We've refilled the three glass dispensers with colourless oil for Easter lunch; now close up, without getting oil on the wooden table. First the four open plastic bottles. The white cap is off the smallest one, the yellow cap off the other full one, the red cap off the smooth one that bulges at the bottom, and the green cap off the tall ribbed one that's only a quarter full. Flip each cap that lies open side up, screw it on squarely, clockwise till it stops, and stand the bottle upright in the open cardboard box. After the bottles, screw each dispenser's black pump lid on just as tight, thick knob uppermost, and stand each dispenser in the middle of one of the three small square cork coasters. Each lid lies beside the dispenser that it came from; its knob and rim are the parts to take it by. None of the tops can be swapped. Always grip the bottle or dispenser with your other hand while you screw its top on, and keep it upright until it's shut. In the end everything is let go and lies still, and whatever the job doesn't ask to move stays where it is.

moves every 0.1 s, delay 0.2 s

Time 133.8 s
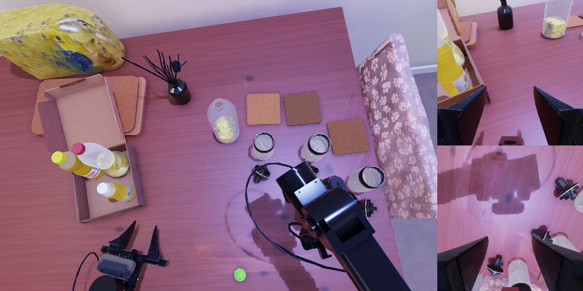C574 R531667253497600501468498595055 L434688245515537592402493519058

L530509488491502502500
L529508486490503502500
L530506484490503502500
L530506483491503502500
L529504481490502502500
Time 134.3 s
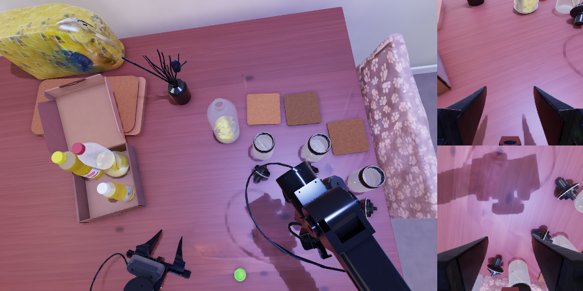C574 R531667253497600501468498595055 L451694238520553582404493528058

L528501480490502502500
L528501480490502502500
L527501478490503502500
L528500477490503502500
L528500478490503502500
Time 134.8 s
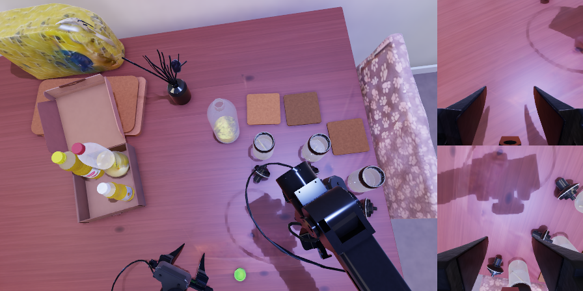C574 R531667253497600501468498595055 L466697228523568569408493538058

L528502479490502502500
L529503479490502502500
L529503481491503501500
L518502488495501500500
L516503491496501500500
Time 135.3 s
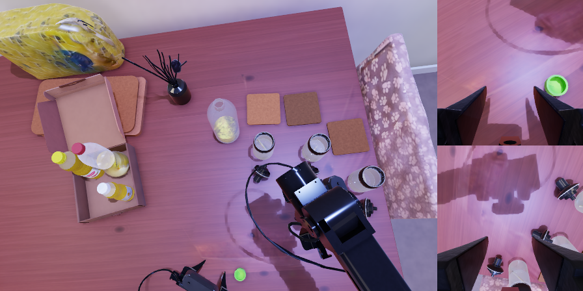C574 R531667253497600501468498595055 L480699217524580555411496545058

L517504493496501501500
L519504493496502500500
L516503494496501500500
L513501495497501499500
L511500496
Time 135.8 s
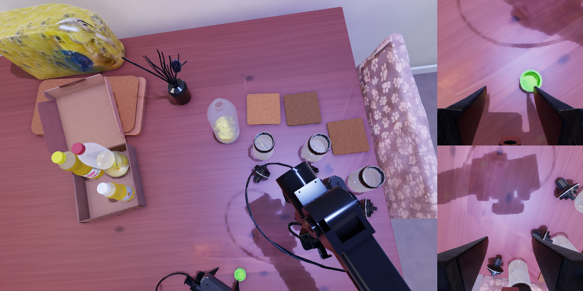C574 R531667253497600501468498595055 L489702213524585547412498548058

L507500498499501500500
L507500499
L508500499499500500500
L509501498498501499500
L509501498
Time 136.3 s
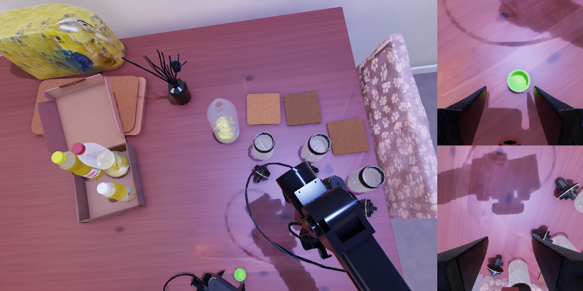C574 R531667253497600501468498595055 L492704211524586545413499549058

L507500499
L505498500
L503497501
L503498501
L503498501
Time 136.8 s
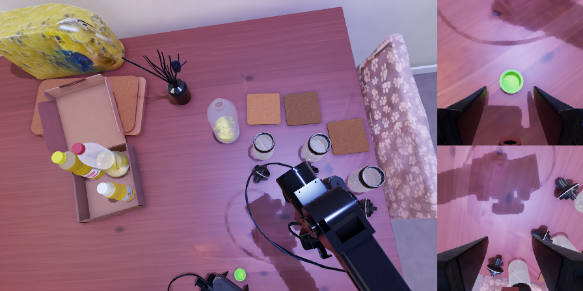C574 R531667253497600501468498595055 L494704210525587543413500550058

L503498501
L502498501
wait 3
L501503502
L502506503
L502508504
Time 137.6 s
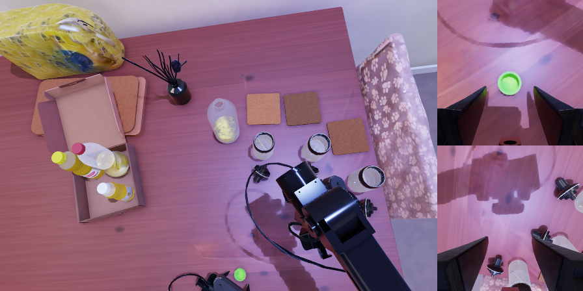C574 R531667253497600501468498595055 L495704211525587543413501549058

L501509504
L501509504
L501508503
L501505502
L500505502
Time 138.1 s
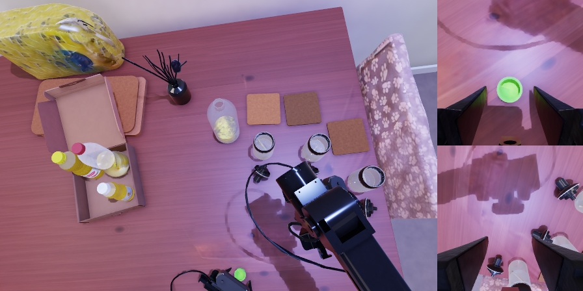C574 R531667253497600501468498595055 L496707212525586544413501549058

L500506502
L500505501
L500503500
hold
L499501500
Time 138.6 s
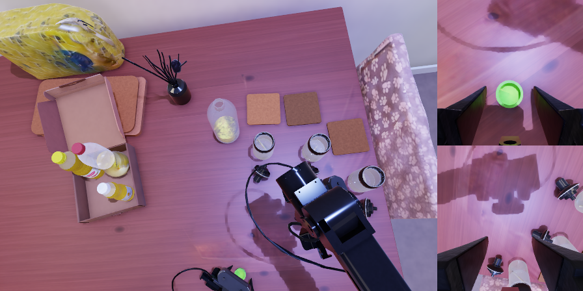C574 R531667253497600501468498595055 L496709213525586544413501549058

hold
L499501499
L499501499
hold
L499501500500500501460
L499501500500500501460
